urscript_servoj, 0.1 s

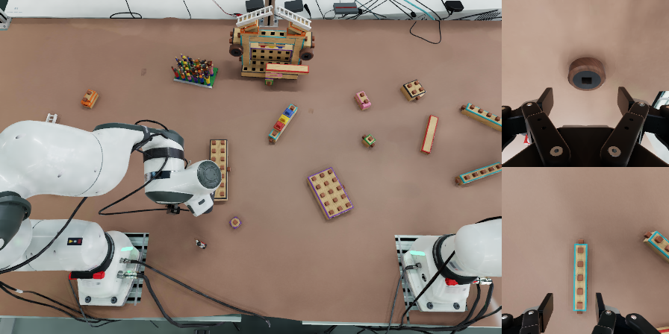R joints -3 14 -26 -113 -3 126 94, 513 -822 207, -9 -14 -99, -86 51 0, 51. L joints 3 1 -60 -160 27 133 14, 188 337 55, 6 50 -87, -99 10 -1, 75. Camera -49 58 1044, 33 1 -95, 1 -100 -1
servoj([-0.0489, 0.2401, -0.4509, -1.9771, -0.0609, 2.2002, 1.6481]) # right
rq_move(107) # right
servoj([0.0486, 0.0258, -1.0404, -2.7862, 0.4788, 2.3208, 0.2478]) # left
rq_move(37) # left

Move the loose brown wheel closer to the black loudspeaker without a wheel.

rq_move(108) # right
servoj([0.0584, 0.1439, -0.9796, -2.7888, 0.6584, 2.3377, 0.1253]) # left
rq_move(38) # left
